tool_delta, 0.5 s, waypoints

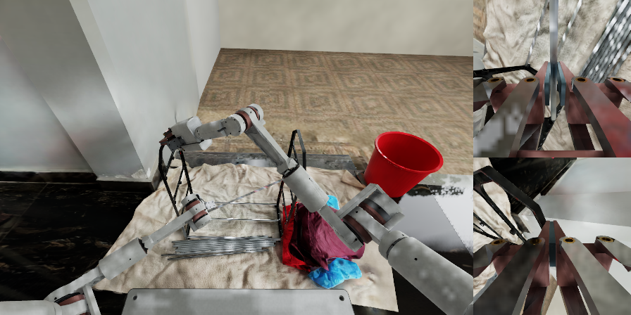R -229 468 540, -71 54 45, -46 -84 28, 0. L -134 833 505, 1 91 42, 39 39 -84, 8. Base. Camera 1029, 0 71 71, 100 0 0

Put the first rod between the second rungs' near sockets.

R500496502504500501500 L497504507500500509492
